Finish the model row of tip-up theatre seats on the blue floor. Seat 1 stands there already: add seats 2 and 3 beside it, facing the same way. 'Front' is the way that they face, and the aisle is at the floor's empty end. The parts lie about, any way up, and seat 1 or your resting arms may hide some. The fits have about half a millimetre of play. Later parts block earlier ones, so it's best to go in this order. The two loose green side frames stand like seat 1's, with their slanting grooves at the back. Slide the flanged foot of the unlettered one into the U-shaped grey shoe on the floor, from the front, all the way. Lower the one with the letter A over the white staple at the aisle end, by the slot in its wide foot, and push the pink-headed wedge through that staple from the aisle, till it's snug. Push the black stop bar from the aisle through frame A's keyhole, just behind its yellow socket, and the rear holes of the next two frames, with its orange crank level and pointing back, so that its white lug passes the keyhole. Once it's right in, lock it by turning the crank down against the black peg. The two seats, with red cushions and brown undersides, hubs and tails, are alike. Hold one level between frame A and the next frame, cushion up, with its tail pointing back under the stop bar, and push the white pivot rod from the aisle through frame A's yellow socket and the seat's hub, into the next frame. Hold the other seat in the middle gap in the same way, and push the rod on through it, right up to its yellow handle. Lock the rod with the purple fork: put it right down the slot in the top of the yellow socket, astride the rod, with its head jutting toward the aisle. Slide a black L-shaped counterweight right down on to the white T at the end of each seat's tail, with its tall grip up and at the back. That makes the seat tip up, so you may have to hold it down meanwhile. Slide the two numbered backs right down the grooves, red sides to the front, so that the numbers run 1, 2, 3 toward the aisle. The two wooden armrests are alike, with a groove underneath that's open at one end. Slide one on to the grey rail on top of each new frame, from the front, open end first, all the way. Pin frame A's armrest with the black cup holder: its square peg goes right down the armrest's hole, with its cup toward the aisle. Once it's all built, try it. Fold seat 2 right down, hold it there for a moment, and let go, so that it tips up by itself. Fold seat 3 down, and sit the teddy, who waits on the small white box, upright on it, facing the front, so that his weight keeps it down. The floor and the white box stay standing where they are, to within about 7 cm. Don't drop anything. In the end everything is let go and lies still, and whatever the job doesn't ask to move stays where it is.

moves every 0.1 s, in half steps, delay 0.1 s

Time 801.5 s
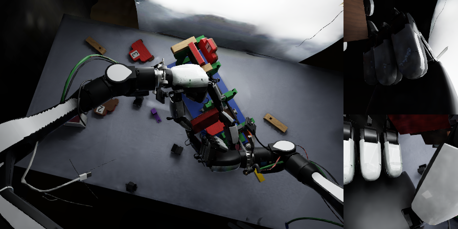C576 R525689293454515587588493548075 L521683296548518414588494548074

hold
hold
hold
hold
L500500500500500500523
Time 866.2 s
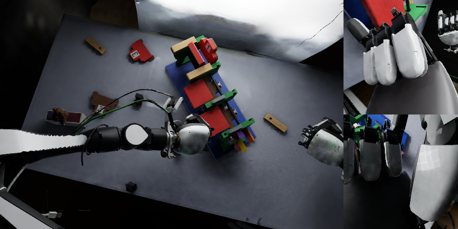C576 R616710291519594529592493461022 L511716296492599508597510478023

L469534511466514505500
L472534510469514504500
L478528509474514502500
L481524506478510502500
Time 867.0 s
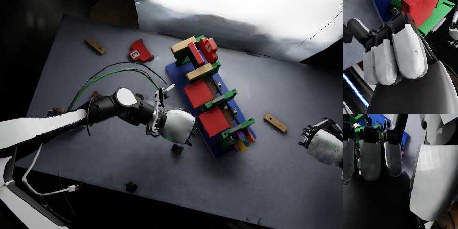C576 R616710291519594529592493461022 L503726298487596476592502461023

L490512502488504501500
L490514502489504499500
L495510502494504499500
L499504502
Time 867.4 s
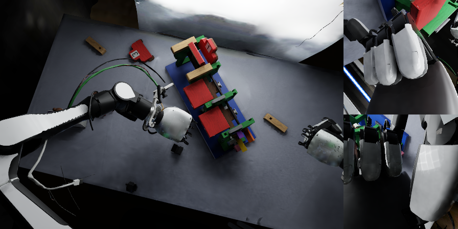C576 R616710291519594529592493461022 L501728298486594469591499458023

hold
hold
hold
L512506472494500503500
L522512444488500505500
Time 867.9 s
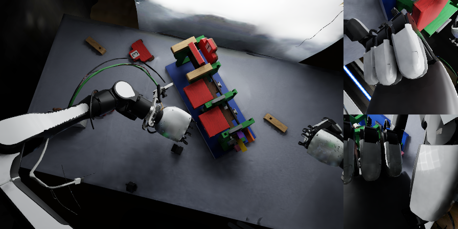C576 R616710291519594529592493461022 L501728297486593467591499458023

L526512441491502504500
L524512440489504503500
L522512448491502504500
L519512456491500504500
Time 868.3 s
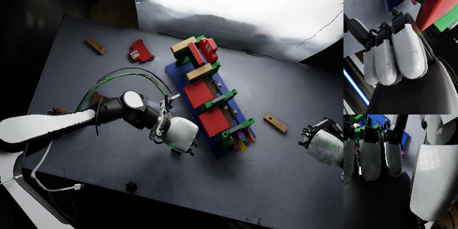C576 R616710291519594529592493461022 L505730287483590461591499458023

L516510461492502503500
L510516476
L506520488
L504520493
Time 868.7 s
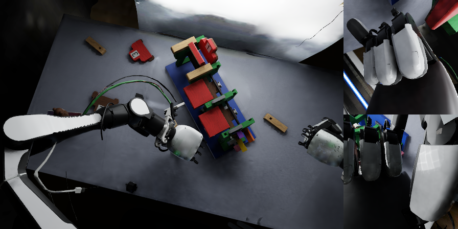C576 R616710291519594529592493461022 L507733281481588457590499457023

L501518498
L501516498
L501516498
L501514498
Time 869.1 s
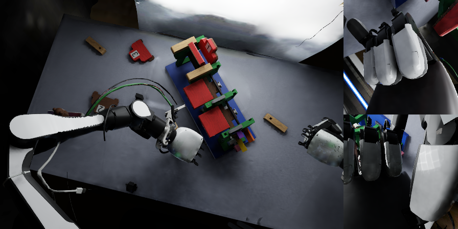C576 R616710291519594529592493461022 L508736281481588457590499457023

L500512500
L500506500500498500475
L500504500500498500475
L500502500500500500485
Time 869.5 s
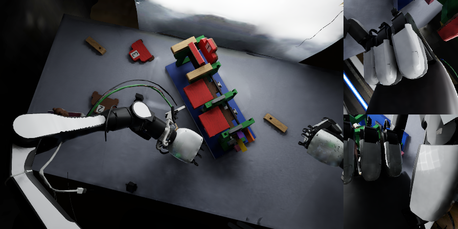C576 R616710291519594529592493461022 L508738280481588457590499457014

L500500500500500500491
L500500500500500500491
L500500500500500500491
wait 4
L502474501
L503446499
L518428509501492494491
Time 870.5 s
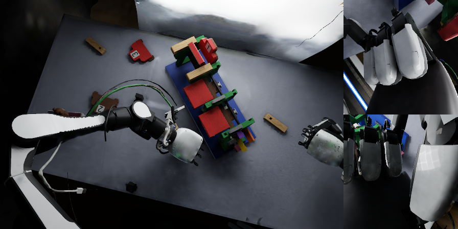C576 R616710291519594529592493461022 L507736280480588457590500457012

L528424515501484489491
L527434516501484489491
R471494499505500503505 L531438518501482489492
R442488499509500505505 L536440518499480488492
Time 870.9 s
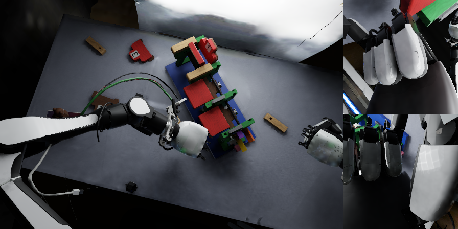C576 R616710291520594529592493460022 L512723283488589455594495466012

R420484497508498506500 L541436521500478487492
R444488496504498505500 L527456514500486491492
R448486496506500505508 L528462515500486491492
R441484496507500504508 L536458518499480488492
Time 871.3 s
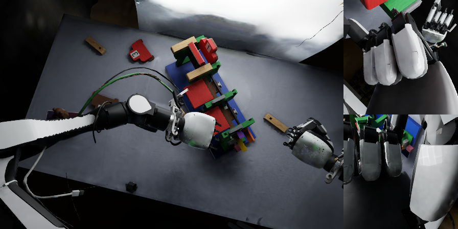C576 R604708291516593534592498462022 L519713286500589454597488478012

R424480494508500506507 L546448524500478487492
R445488494506500505506 L530464516500486491492
R446490492504500505511 L534474517501484494492
R438488493507500504510 L544478523499480493492
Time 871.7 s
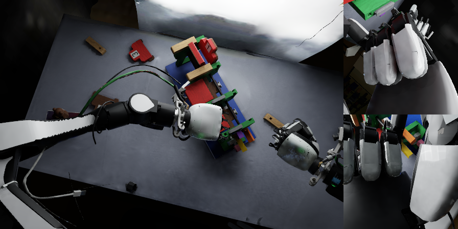C576 R592706291513591539592503462026 L525706291512588455598482491012

R426484491508500506508 L555474529500476491492
R445492489503500506506 L538482518500486496492
R444494491503500506510 L537490519499484497492
R437492495504500505510 L549492528499480497492
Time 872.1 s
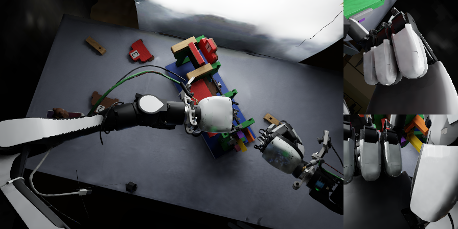C576 R581703290511589544592508462032 L533703295521587456598478503012

R423490492505498507508 L556492536498476499492
R439494491503498506506 L543492522498484499492
R441498492503500506510 L541494521496484503492
R431500494503500506510 L546496528495480504492
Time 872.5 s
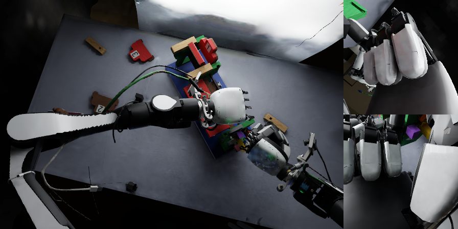C576 R570701289509587548592512462037 L541702300527587458596478517012

R416500493502500510508 L555494537499476506492
R435502491501498507506 L539494525498484504492
R434504488500500509507 L536502521496486507492
R430504488500502509506 L537508528494484511492
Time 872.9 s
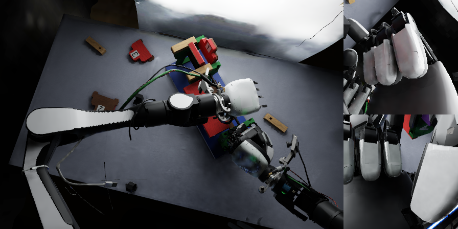C576 R558700289506586551591516461042 L549702305529587460594483530012

R415504485499500511506 L546510533493480514492
R433502486498498508505 L534504522494486508492
R443520488497502510500 L523510512498492504492
R449534494497506510500 L513518509499494502492
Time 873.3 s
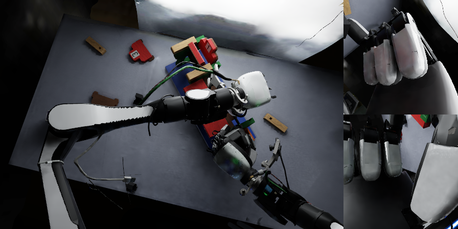C576 R547701288504585552589521459044 L555705310527587459591491540012

R446542492494506512500 L508522511500496504492
R450534492494502511500 L505522507
R469530495498500508500 L504510505
R486528497 L504500502
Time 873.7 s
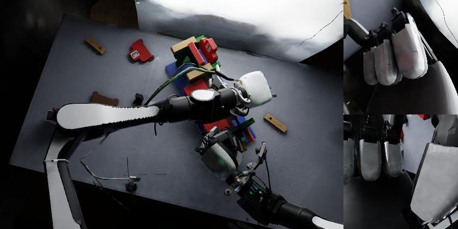C576 R540707287501587550586525455044 L556709311526588459590493543012

R496528500 L504496502
R497522501 L504496502
R497512501 L504496502
R498512499 L502496501
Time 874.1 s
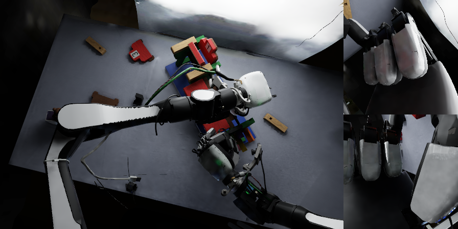C576 R538711287500587550586525455044 L556709311526588459590493543012

R500514500 L502496501
R500518500 L502496501
R500516500
R500510500
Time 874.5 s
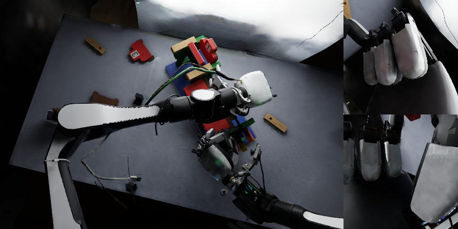C576 R539714287500587550586525455044 L557709311526587459590493543012

R500504500
hold
hold
L500506500500498500492
L503512499502496501492
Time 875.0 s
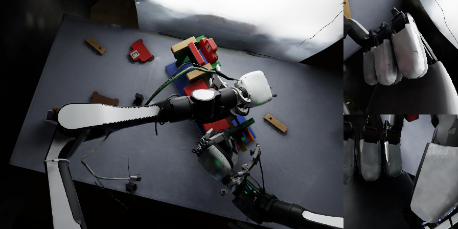C576 R539714287500587550585526455044 L557709311527587459590493543012

L501514498
L500516496
L499518497
L497516501
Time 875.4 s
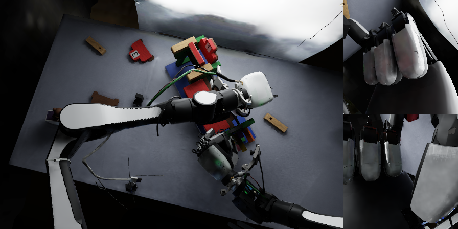C576 R539714287500587550585526455044 L557710311527588460590492544012

L498516499
L501518498
L501514498
L501510498
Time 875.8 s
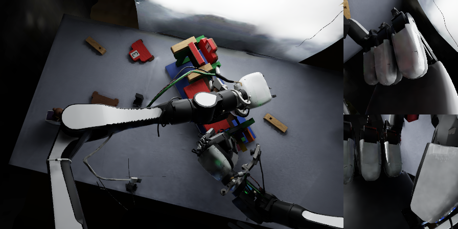C576 R539714287500586551585526455044 L557712312527588460589492545012

R499504497 L501506498
R499504497 L501506498
R499504497 L501506498
L501506498
L499506497
L499504497
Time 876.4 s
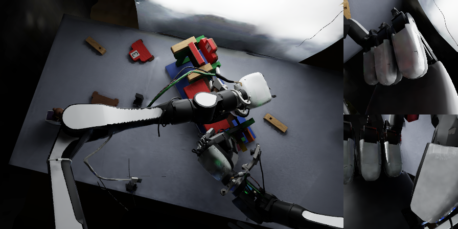C576 R539714287500586551585526455044 L557712312527588460589492544012

hold
hold
hold
hold
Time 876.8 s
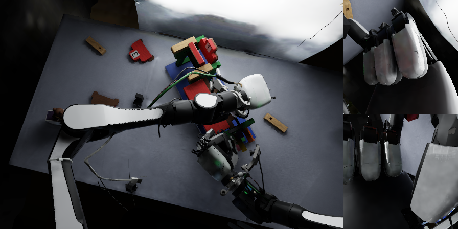C576 R538714287500587550586526455044 L557713311526588460590493544012

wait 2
L499506502
L499510502
L500514500
L500516500
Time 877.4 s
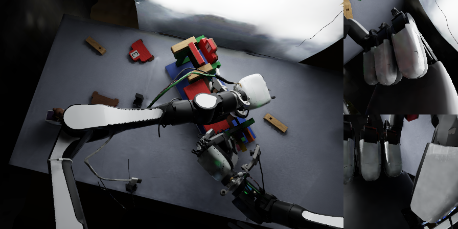C576 R538714287500587550586526455044 L557714311527588460589492544012

L500510500
L500504500
hold
hold
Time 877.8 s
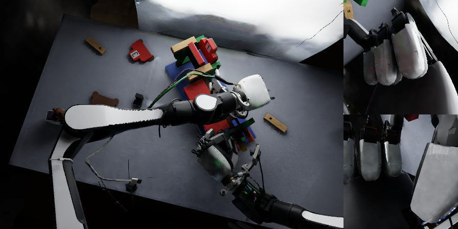C576 R538714287500586550586526455044 L557715311527588460589492544012

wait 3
L500502500499500502516
L500502500499500502516
L500502500500498500511
L500500500500498500508
L497500501500500500506
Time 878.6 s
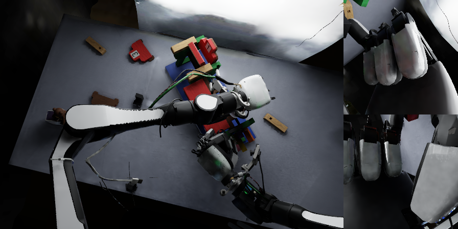C576 R538714287500586550586526455044 L558716311527588460589492544017

L497500501500500500505
L499500502500500500505
L499500502500500500505
L499494497500500500505
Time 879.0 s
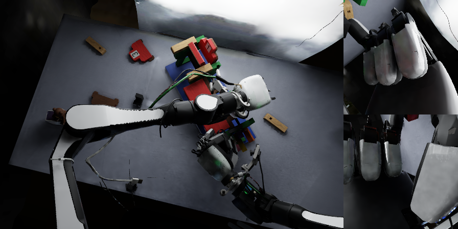C576 R538714287500586550586526455044 L558716311527588461590492544018

L498488495
L496464498
L497444501
R492490498 L502424505
